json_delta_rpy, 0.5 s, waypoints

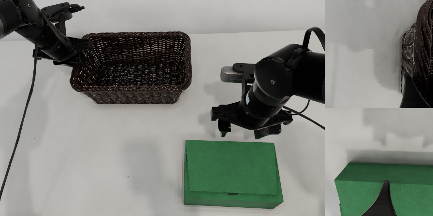R 249 -129 102, 2 7 -100, -6 -100 -7, 64. L 461 243 94, 25 -20 -95, -2 -98 20, 16. Camera 6 11 625, 50 4 -86, -1 -100 -5

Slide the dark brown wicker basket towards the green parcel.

{"right": {"position": {"x": -62.0, "y": -43.2, "z": -17.9}, "rotation": {"roll": 13.8, "pitch": -3.3, "yaw": 0.4}, "grip": 0.64}, "left": {"position": {"x": -34.0, "y": -42.6, "z": 0.5}, "rotation": {"roll": 0.1, "pitch": -1.3, "yaw": 1.7}, "grip": 0.09}}
